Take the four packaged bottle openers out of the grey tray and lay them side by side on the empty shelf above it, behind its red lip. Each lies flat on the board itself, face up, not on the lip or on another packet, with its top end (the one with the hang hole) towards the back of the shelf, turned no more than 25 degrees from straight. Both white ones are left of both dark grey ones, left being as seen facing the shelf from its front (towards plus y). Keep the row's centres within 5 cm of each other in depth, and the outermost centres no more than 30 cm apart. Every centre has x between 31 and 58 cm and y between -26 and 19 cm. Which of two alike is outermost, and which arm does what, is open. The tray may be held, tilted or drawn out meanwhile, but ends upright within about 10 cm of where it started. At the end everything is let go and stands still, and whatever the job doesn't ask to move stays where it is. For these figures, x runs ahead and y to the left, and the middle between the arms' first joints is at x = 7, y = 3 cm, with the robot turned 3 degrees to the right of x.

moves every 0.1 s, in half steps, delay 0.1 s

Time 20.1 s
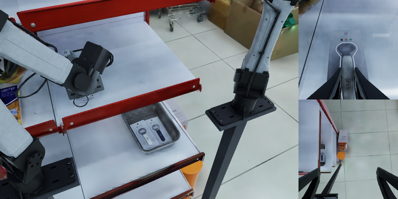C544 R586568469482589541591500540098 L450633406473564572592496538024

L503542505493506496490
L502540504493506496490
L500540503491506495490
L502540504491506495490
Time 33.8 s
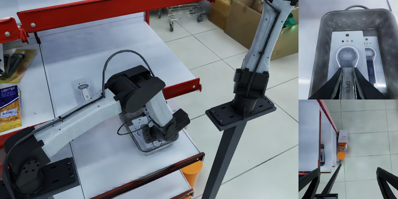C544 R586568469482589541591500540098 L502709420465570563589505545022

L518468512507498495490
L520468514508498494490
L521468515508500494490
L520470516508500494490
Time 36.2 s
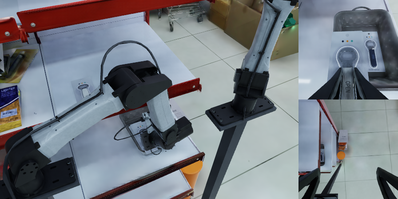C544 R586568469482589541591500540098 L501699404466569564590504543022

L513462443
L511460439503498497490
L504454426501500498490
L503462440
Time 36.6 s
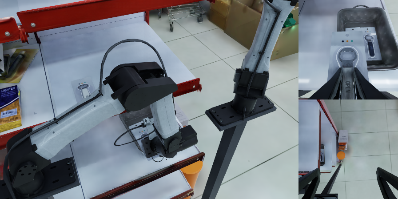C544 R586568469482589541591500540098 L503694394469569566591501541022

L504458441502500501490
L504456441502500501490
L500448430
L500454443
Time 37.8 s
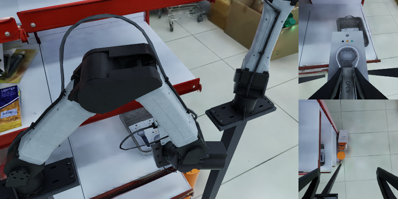C544 R586568469482589541591500540098 L513654367480568571594494533022

L436362515502496520490
L427370536503496518490
L420406553503496518490
L410440569502494520490
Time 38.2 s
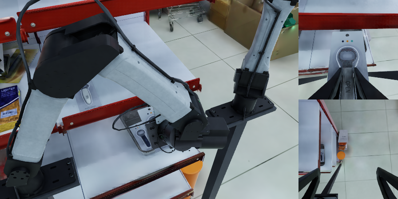C544 R586568469482589541591500540098 L507633370479566572593493535022

L412468570502496520490
L437484549500500518490
L450486552501502511490
L455488558502502507490
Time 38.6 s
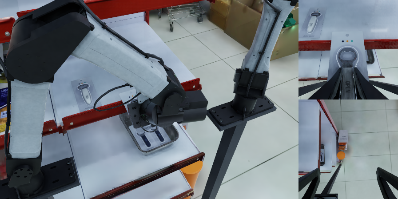C544 R586568469482589541591500540098 L496630380471564571592499538022

L443490572
L456490560
L463490560
L464494563503506503490
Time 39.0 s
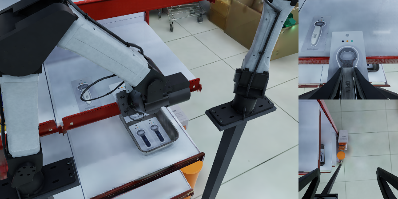C544 R586568469482589541591500540098 L487630389469564571592500540022

L453496573
L462494562
L471494564502504501490
L474496567
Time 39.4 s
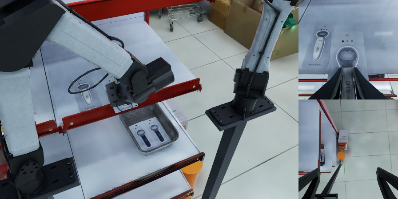C544 R586568469482589541591500540098 L479630398467562571591502541022

L463500576
L469502560
L477508556497506495490
L488510552496508492490
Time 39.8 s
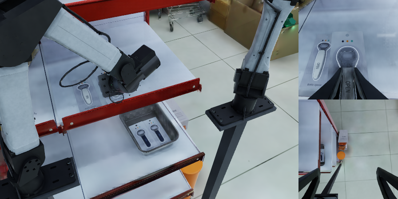C544 R586568469482589541591500540098 L472631408465562570591504542022

L488516552496508492490
L491516539495506493490
L501530524494508495490
L507540514491508495490
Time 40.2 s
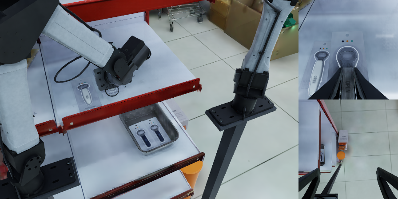C544 R586568469482589541591500540098 L469631414467562571591501541022

L505546509488506495490
L502544510489504494490
L502538510492504494490
L504534508494504495490
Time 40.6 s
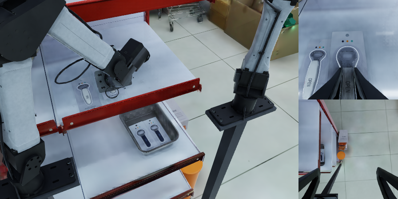C544 R586568469482589541591500540098 L469635415468565569591502540022

L502534507494504495490
L502536507492502494490
L502532507494502495490
L503526505494502495490
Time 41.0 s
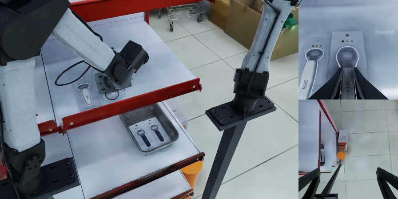C544 R586568469482589541591500540098 L469638415469566568592502540022

L503520505495502496490
L503516505495502496490
L502516504495502496490
L502516504495502496490
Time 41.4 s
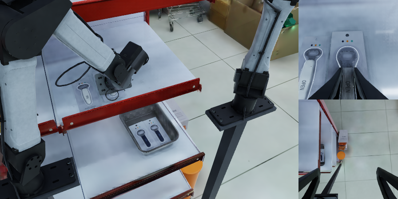C544 R586568469482589541591500540098 L469639416469566568592502540022

L502514504
L503508503
L504504501
hold
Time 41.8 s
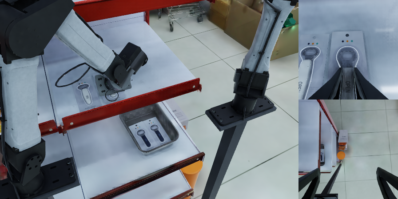C544 R586568469482589541591500540098 L469640416471568567592501539022

hold
hold
hold
L500498500500500500525
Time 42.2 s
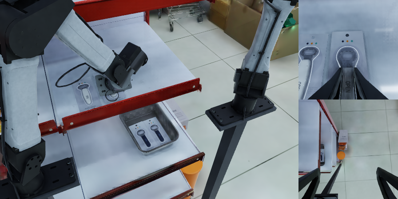C544 R586568469482589541591500540098 L469640416471568567592501539022

L500498500500500500525
L500498500500500500518
hold
hold
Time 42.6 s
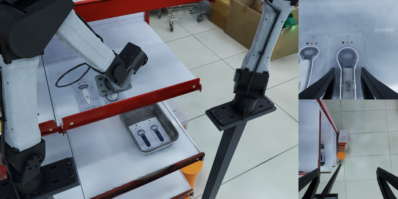C544 R586568469482589541591500540098 L469640416471568567592501539045

hold
L503476505505500497500
L507456511512500492500
L520444485507500495500
L535436461503500497500
L534446453497498500500
L543462442
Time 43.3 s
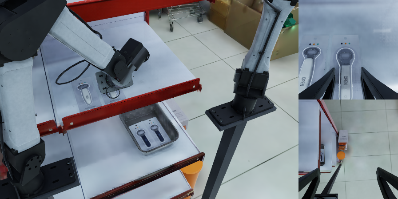C544 R586568469482589541591500540098 L474634413474568568593498537045

L536474434496494505500
L541478425498492506500
L527478445501492506500
L525486448502490504500
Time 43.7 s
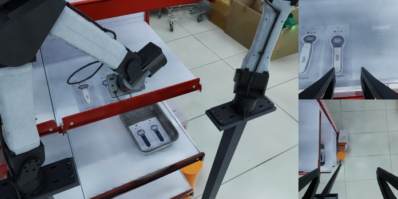C544 R586568469482589541591500540098 L484631403475570567593499536045

L526498443501490506500
L538502435501492506500
L530502447501494506500
L528506450501492506500
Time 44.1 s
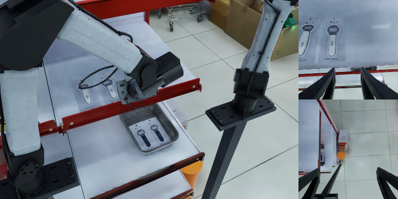C544 R586568469482589541591500540098 L492632395475570567593499536045

L528512450501492506500
L541520443501492506500
L529514452501496506500
L523526459501494506500
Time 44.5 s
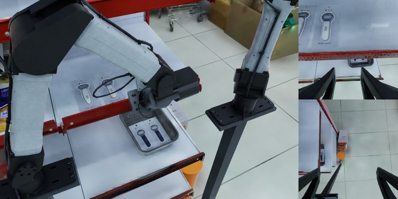C544 R586568469482589541591500540098 L499635388474571566593499537045

L520538462499494504500
L531554459499494504500
L524542465499496504500
L518548471
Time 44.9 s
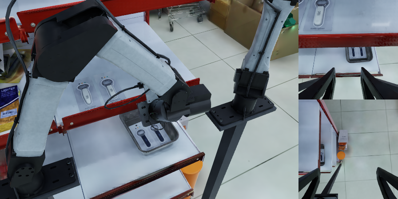C544 R586568469482589541591500540098 L505642383473571565592500539045

L515558481496494502500
L520576482496496502500
L513562485
L514562486
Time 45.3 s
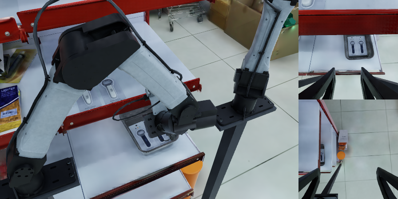C544 R586568469482589541591500540098 L507652381471571564591501540045

L519564492497498497500
L522582495
L514566493
L513566497
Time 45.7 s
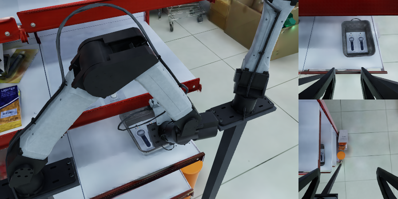C544 R586568469482589541591500540098 L509664382471572563591501541045

L517566504498498499500
L521582509
L509566505
L503564513496498505500
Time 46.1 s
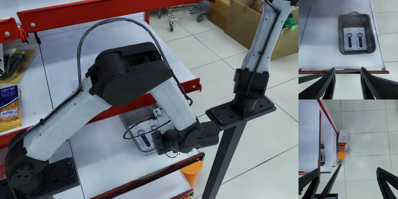C544 R586568469482589541591500540098 L513674383472572563591499541045

L505564525
L509576536
L497562523496498505500
L491558526495500506500
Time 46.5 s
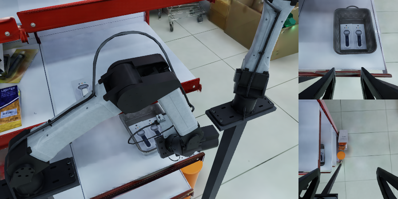C544 R586568469482589541591500540098 L515684388472573563590498543045

L496556536496500505500
L504566552
L492554538498500506500
L485552540496502507500
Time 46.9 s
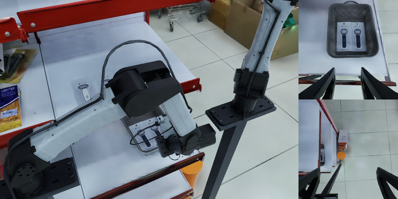C544 R586568469482589541591500540098 L516693395472573562590497544045

L489550545496502507500
L496552556496502505500
L489544545498502506500
L484538536495502509500
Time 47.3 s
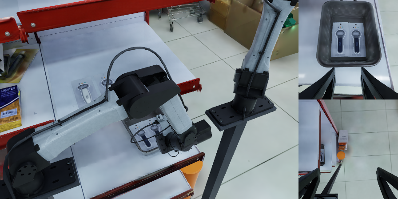C544 R586568469482589541591500540098 L516699404471573562589497545045

L487534528495504509500
L493532528495504506500
L487528523495502506500
L483526517495502506500
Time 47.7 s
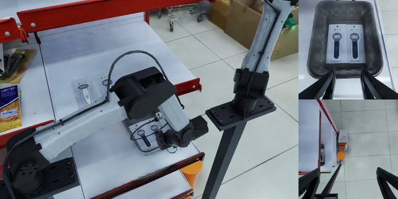C544 R586568469482589541591500540098 L516703409471573562590498544045

L487524513495502506500
L488524508495502506500
L489524507495502506500
L486522507495502506500
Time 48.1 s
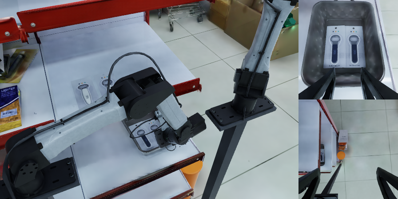C544 R586568469482589541591500540098 L516704413472573562590498544045

L486522507495502506500
L487520503496500505500
L488518498496500505500
L489516494496500505500
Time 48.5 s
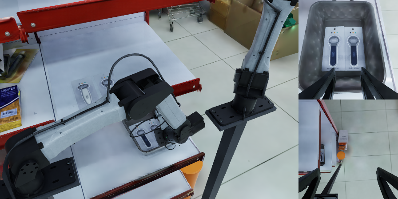C544 R586568469482589541591500540098 L515706414472573562590498543045

L489514491496502505500
L489514491496500505500
L486514491496500505500
L486512491496500505500
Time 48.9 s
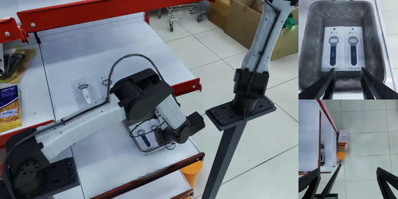C544 R586568469482589541591500540098 L515706414471573562590499543045

L491510492
L494504495
L495502496
L497502497
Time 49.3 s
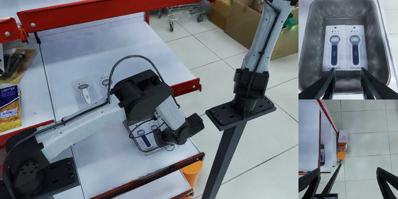C544 R586568469482589541591500540098 L514707414471573561590500543045

L497500497
hold
hold
hold
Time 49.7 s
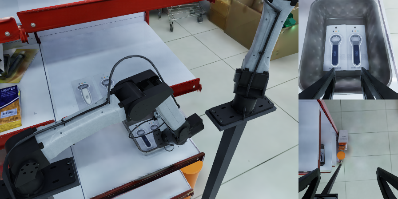C544 R586568469482589541591500540098 L514707413470573561590500543045

L474514510502498501500
L449528521503498503500
L443530526
L441540534506496502500
L457540537508498499500
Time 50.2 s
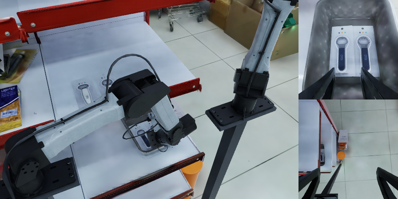C544 R586568469482589541591500540098 L505712415467573559589504545045

L470536537510500498500
L484520529508502499500
L493514531508502499500
L503512531508502496500
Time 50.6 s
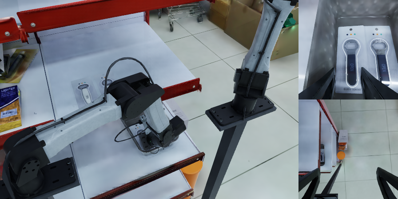C544 R586568469482589541591500540098 L499719418466573559589505546045

L503514531508502496500
L497516526507500498500
L495516522506500499500
L499512520507500498500
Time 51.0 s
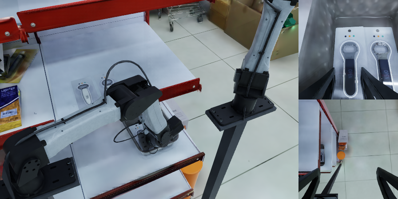C544 R586568469482589541591500540098 L498722421466573560589503546045

L500508518507500498500
L500508518
L498510519
L499506514
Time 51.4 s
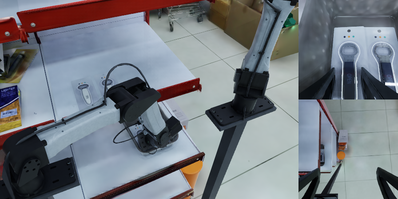C544 R586568469482589541591500540098 L497724423467572561589502546045

L501502511
L502500510
L501500508
L501500508
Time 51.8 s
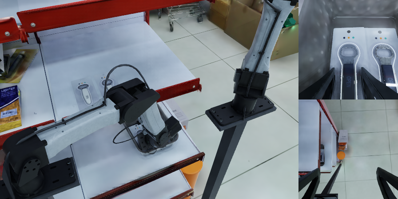C544 R586568469482589541591500540098 L497724423467572561589502546045

L501500508
L501500508
L501500506
hold
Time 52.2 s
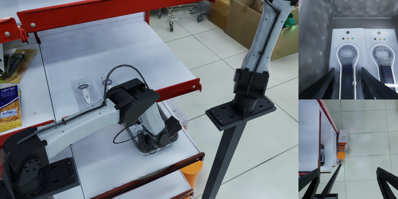C544 R586568469482589541591500540098 L498724424467571562589501546045

hold
hold
L500500500499500502463
L500500500499500502463
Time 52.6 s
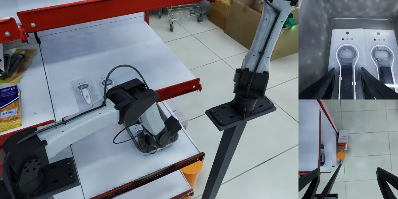C544 R586568469482589541591500540098 L498724424467571563589501546025

L498500499499500502480
L498500496499500502488
L498500496499500502488
L500500497499500502488
